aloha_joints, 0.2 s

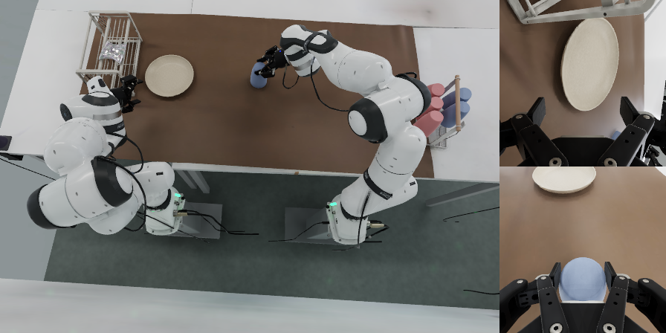R joints 19 19 10 -113 70 144 -108, 564 15 105, 11 75 -66, 99 -14 0, 59. L joints 9 -35 10 -167 -71 147 19, 407 500 125, 67 -35 -65, 58 -29 76, 87. Camera -222 12 1168, 30 1 -95, 5 -100 0
[0.161, -0.616, 0.183, -2.920, -1.243, 2.572, 0.334, 0.99, 0.335, 0.332, 0.181, -1.969, 1.217, 2.510, -1.885, 0.67]

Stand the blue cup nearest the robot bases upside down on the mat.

[0.161, -0.616, 0.183, -2.920, -1.243, 2.572, 0.334, 1.00, 0.341, 0.340, 0.180, -1.962, 1.219, 2.520, -1.890, 0.21]
